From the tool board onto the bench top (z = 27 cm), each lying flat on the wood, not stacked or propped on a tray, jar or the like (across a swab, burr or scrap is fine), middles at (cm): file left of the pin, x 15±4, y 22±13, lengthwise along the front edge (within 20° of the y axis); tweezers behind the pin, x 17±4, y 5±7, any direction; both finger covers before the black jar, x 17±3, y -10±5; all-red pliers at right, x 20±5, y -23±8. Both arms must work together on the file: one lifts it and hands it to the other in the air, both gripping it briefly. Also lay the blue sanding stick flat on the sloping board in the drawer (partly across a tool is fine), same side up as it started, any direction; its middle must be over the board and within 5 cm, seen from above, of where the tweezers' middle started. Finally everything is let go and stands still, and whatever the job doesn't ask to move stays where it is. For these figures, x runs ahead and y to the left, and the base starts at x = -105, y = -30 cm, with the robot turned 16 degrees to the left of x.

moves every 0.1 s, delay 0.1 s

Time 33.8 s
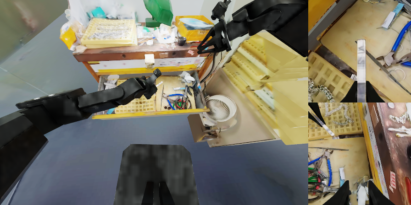C558 R547551348436572526512475596022e627521279 L502595334549565558561522424010e403561286

R491508489497509500500 L481469484501504501500
R493506490497505500500 L485479491
R492505489497504500500 L490478492500504500500
R492505493497508500500 L488475492499506501500
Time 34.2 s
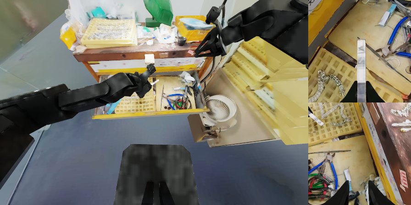C558 R545553346439573531524480595022e628522277 L496586329551566555557522421010e396555284

R491508489497509499500 L478465497502504501500e478478488
R492506490498504500500 L485477499e486488490
R491504490498504500500 L490479500500503500500
R493506494496509500500 L489475501499505501500
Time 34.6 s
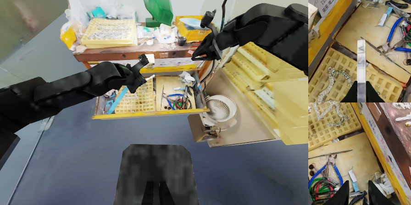C558 R543556344444575535536483592022e629524277 L490576327554567551552522417010e389548280

R490508489496508500500 L479463511503503502500
R491506490498504500500 L484476508
R490506490498504500500 L488480511500502501500
R490506492497508500500 L488478512498504502500
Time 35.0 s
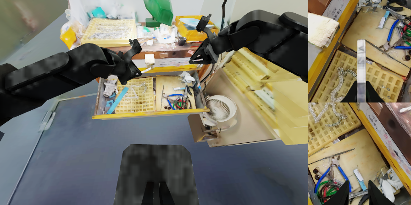C558 R541558341448576538547488588022e629526277 L486566327556568548545523414010e385540279

R487509489496508500500 L479467525502501502500
R489506491498504500500 L483479520
R485506490498504500500 L489486524500500501500
R485507492498508500500 L494486528498503502500
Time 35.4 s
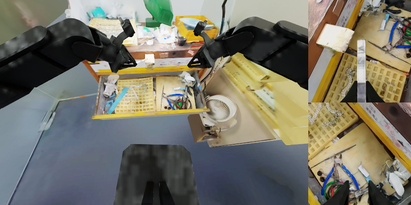C558 R540562339454579541559493580022e628528277 L481556332558569545539525411009e383533278

R481509487497507501500e489516510 L493478541500501501500e511492517
R484506489e492513508 L499486529e510500514
R485503492499503501500 L509496528
R488501496499508501500 L512501532498501500500
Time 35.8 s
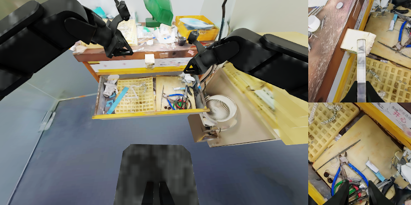C558 R537567336459581541568497573022e626532280 L478550342557570544537526411009e385530282

R482504491498507501500 L514499541498501500500
R484504491499503501500 L510501529
R485506491498503501500 L509506529
R487508493498508500500 L512508533498501501500
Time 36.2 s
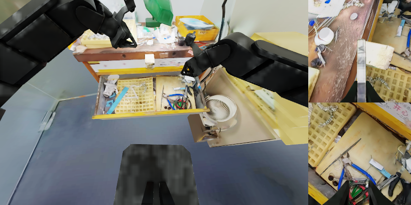C558 R535569334464582544576499564022e622535283 L481548353558570543536525410009e391529289

R481511489497508501500 L518506540
R476515483495509501500 L515515532
R478518483495513500500 L509526522
R475520482494513501500 L505529510
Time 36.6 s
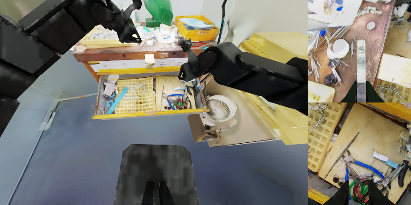C558 R532574331474585545588502547022e615539288 L485549365558569543535527410009e398529295

R474521481494512501500 L506529503497501500500e508517504
R475522482495513501500e459505526 L507522499497502501513e507514503
R475523482494513500500e456503525 L508514500497501499513
R476522482494512499500 L505491497499501499510
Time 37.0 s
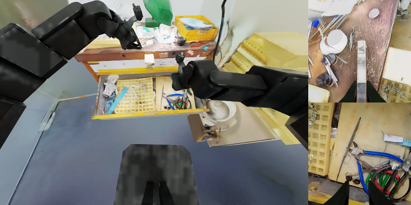C558 R525585324483589541597507524022e602545297 L484556366557571542534526410016e399532295

R475534488497513500500 L500494493
R484526494498507500500 L501495496
R494527491492504499500 L501498497
R500494508502502500500 L500497500
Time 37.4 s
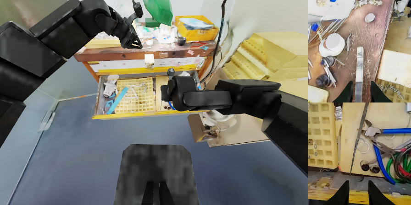C558 R517596316488592536599508512022e589555299 L485554365558571541533525409020e399532295

R500476513503502500500 L500487500
R496506505500507501500e492509490 L494501487
R496508503500507500500e491510489 L494503486e491498489
R497503499497505499500e493501492 L495502488
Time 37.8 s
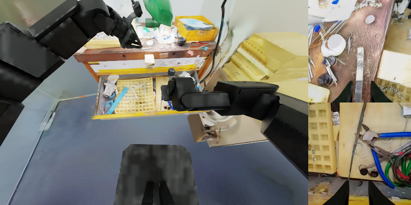C558 R518599317489592538599508508022e589557298 L483554363558570542534526410020e398532294

R495482505e494484500 L503490497e502489499
R495474510503501501500e496479502 L504487498e503486501
R496474509503501501500e497480501 L504486498e503485501
R496475508e497480501 L504488498e503485501
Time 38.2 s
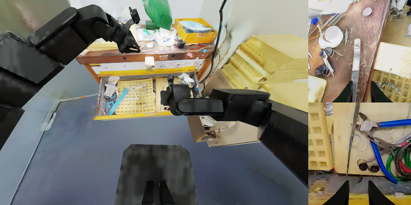C558 R514602318491593536600507506022e584561297 L478555364558570542534525410020e392533294

R496473507e497476505 L505486498e503486502
R492501503499506501500e488502492 L499501485e494495491
R492503502500505501500e489505490 L499502485e493495490
R493500499498504500500e491501492 L499503487e496493493
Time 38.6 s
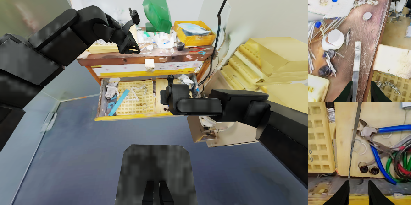C559 R519607315491593536600508503022e589566293 L484559359558570542534526409020e397537290

R497487506 L499495497
R497483507e496485499 L503493497e502490500
R496474506e497478505 L504483498e503486502
R492497502500506501500e489499493 L499495486e495492492
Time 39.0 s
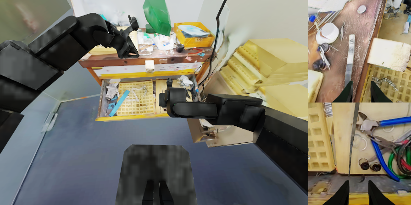C559 R516605313493593535600507502022e584565290 L478557356557570542534526410020e392534286

R492497503501505501500e489500492 L499497486e495492491
R492497499498503501500e491497493 L499499489e497491494
R497485504e497486499 L500492498e501488499
R498475509e497479504 L501490499e501488500
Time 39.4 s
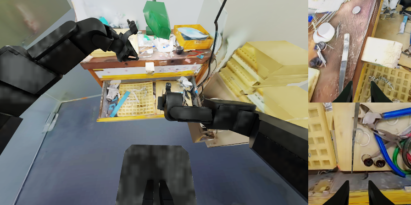C558 R516613314493594534600508498022e584573290 L479562356558570541534525409020e392539287

R498479508e497482505 L502489498e501489500
R494494509502505500500e490496498 L499491490e496491495
R491509508500507500500 L496492484
R489518503497508500500 L494496480
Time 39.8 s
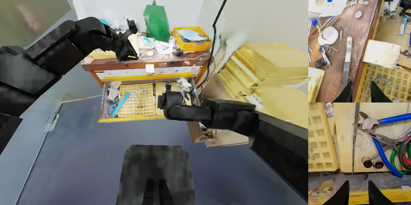C559 R513616314495593535600508494022e580576287 L478563354559570541533526409020e389541287

R492518502498507500500 L494502484
R495508506500505500500 L499505489
R497507507500503500500 L501505494
R496506510 L501505497
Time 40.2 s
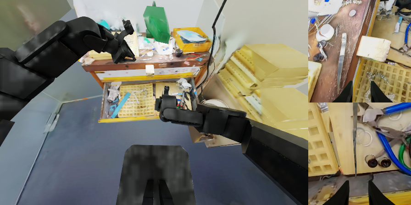C559 R514622312497594533599507488022e579582282 L478562347558570541533526409020e389541281

R497508507 L501506497
R496507505 L501505497
R496506507 L501504498
R496505507e495501499
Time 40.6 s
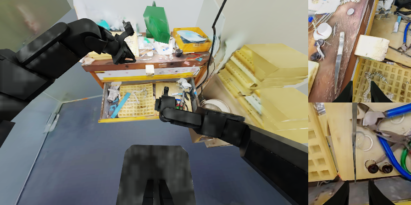C559 R514626313497594534599507488022e579585279 L478563347558570541533525409020e389541281

R497506506e495501500
R497502508
R498501506
R497499504
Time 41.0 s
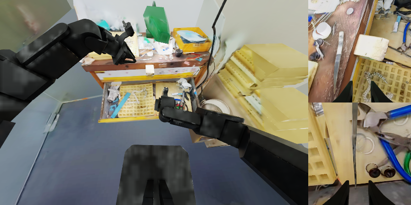C559 R514628314498594534599507488022e579586278 L478563347558570540533525409020e389541281

R496498504
R496498504
R496498504
R498498504
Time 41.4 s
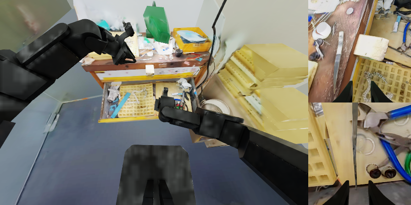C559 R513628314497594533599507487022e578586278 L478563346558571540533525409020e389541281

R500498503
R500499502
hold
hold
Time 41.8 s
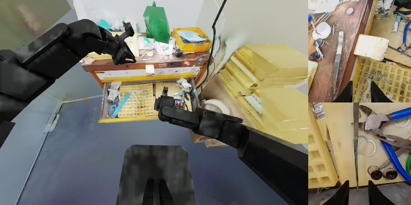C559 R513628315498594534599507487022e578586278 L478563346558571540533525409020e389541281

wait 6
R499507503
R498515505
R500519502
R501517500
